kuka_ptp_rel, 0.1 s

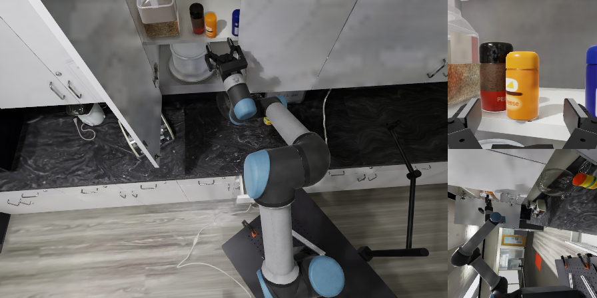R joints -206 -46 80 -224 -82 1, 829 -225 835, 93 -31 17, -32 -95 0, 72. Camera 242 220 1552, 31 -25 -92, -62 -78 0

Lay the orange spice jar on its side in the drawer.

PTP_REL {A1 0.12, A2 1.41, A3 -3.08, A4 1.67, A5 -0.11, A6 -0.02}
GRIP(71.7)
